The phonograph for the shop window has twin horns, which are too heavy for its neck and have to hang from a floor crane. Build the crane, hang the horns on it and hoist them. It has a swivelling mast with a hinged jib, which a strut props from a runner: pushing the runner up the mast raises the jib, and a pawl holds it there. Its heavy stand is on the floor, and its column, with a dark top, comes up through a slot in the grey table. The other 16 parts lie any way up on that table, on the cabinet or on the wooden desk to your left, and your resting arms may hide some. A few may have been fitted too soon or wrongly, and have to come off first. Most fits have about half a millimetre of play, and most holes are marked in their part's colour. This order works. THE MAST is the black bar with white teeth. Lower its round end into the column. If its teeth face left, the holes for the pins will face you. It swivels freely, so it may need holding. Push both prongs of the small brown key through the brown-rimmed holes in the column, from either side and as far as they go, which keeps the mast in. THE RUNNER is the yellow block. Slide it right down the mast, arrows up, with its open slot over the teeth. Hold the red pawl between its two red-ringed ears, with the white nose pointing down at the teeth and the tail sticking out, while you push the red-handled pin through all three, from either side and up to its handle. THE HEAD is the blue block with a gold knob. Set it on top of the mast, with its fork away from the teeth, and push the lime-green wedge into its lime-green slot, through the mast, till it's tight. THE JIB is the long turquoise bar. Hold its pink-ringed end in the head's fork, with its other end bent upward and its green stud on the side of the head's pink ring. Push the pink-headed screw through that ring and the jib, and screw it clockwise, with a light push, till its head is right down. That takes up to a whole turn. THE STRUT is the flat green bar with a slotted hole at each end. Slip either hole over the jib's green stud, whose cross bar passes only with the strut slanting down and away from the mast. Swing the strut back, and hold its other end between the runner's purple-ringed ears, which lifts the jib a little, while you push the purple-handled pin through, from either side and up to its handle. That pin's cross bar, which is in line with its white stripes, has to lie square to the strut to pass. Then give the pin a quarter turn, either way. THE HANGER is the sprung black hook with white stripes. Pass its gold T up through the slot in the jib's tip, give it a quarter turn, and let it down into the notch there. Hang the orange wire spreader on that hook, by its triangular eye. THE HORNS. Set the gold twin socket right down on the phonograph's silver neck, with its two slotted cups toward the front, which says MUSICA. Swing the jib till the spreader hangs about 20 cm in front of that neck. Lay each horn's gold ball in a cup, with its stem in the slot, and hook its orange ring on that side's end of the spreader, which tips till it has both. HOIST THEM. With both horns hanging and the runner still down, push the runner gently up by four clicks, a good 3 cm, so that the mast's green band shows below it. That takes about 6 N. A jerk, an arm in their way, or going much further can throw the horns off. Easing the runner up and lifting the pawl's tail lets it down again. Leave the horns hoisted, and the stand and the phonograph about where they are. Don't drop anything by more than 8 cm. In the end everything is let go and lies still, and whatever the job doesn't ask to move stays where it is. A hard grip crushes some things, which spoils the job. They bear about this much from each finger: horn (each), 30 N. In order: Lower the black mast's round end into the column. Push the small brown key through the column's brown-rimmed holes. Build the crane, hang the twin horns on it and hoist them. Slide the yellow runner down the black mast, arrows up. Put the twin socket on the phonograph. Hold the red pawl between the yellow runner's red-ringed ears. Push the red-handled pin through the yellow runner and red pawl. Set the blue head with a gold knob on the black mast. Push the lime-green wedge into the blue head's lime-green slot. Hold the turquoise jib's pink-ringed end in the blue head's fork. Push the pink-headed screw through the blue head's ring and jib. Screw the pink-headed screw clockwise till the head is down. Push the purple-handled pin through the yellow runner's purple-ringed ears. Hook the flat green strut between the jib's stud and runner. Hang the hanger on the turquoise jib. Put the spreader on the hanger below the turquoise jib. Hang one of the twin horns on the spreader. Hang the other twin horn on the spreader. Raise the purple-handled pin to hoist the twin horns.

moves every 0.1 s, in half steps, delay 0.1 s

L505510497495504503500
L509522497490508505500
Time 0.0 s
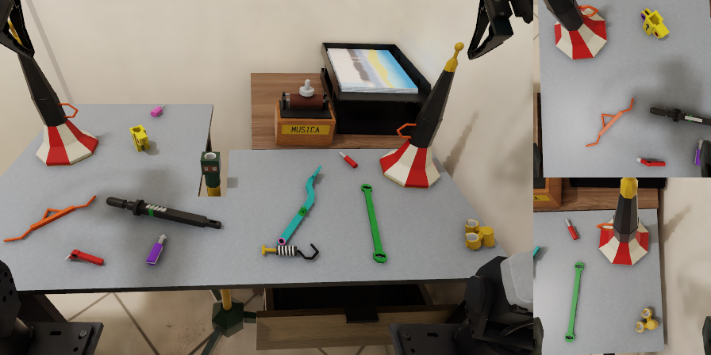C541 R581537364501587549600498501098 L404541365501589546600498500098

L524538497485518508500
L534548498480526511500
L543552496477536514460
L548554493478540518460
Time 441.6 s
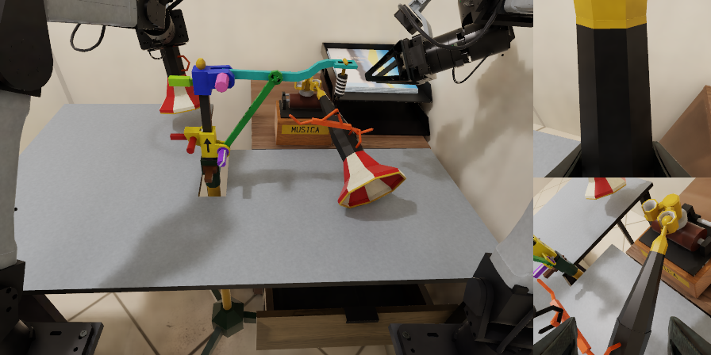C541 R548561397422553534558539571056 L443563454488545588597486521039

L592482492494524484500
L598484492492528483500
L607486484491530483500
L609490478489532482500
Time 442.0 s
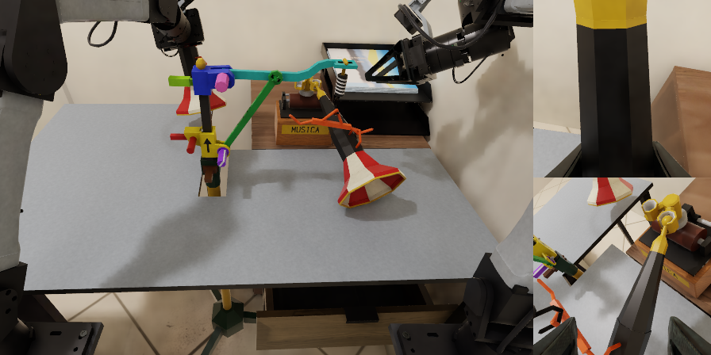C541 R548561397422553534558539571056 L456565452502553585598483509039

L601490478489528482500
L600492471487530481500
L598496465485530481500
L589494466488528484500
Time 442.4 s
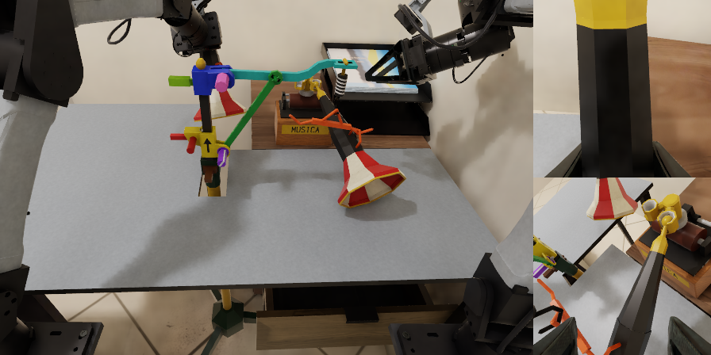C541 R548561397422553534558539571056 L469568447517562577597477497039

L586494463488528484500
L580494463488526484500
L573492463488524486500
L566490467489520486500
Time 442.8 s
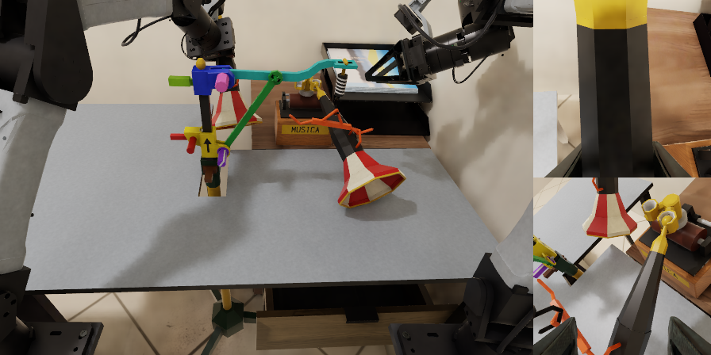C541 R548561397422553534558539571056 L477570443528567569596473488039

L551484477495514488500
L542484479495512488500
L537486480495510490500
L535486479495510490500
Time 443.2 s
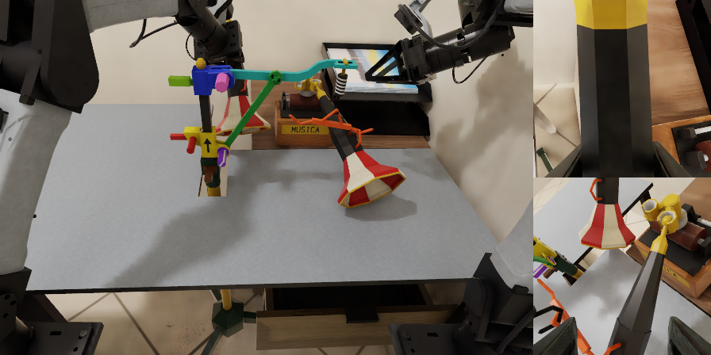C541 R548561397422553534558539571056 L481572440534569564594469484039

L535486479495510490500
L535486479495510490500
L535486479495510490500
L535486479495510490500
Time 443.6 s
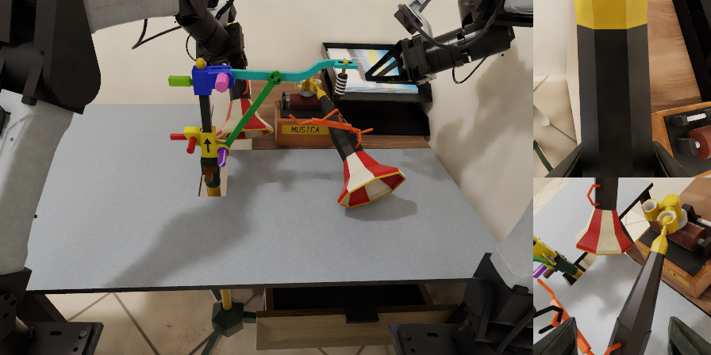C541 R548561397422553534558539571056 L484573437538571559592466481039

L533484481497508491500
L529482486498506491500
L526480489500504494500
L524480490500502494500
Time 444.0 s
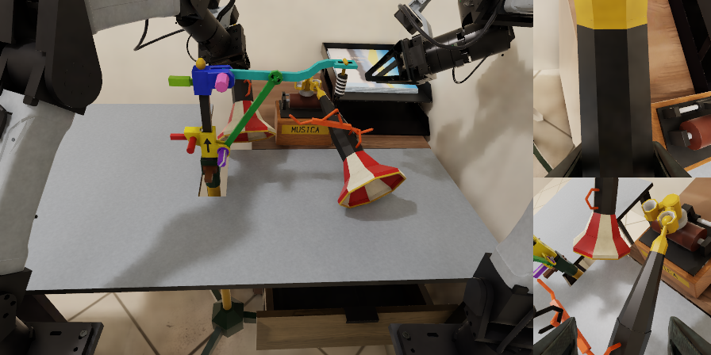C541 R548561397422553534558539571056 L485574436540572557591465480039

L523480492502502494500
L521480492502502494500
L519482493
L509484497
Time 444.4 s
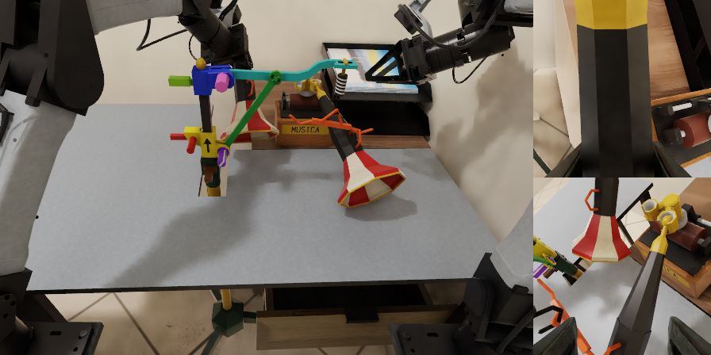C541 R548561397422553534558539571056 L487573435542571556591463479039

L502488499
L498494499
L498496499
L498496499
